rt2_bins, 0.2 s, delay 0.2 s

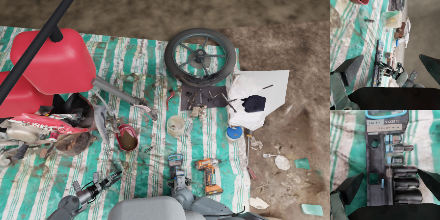R 314 -114 14, 48 1 -88, 0 -100 -2, 101. L 333 203 174, 50 -80 -32, 12 -30 95, 101. Camera 58 -44 1485, 44 -2 -90, -8 -100 -2

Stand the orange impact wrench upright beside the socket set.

0 128 128 145 128 128 128 0 128 128 128 128 128 128 0
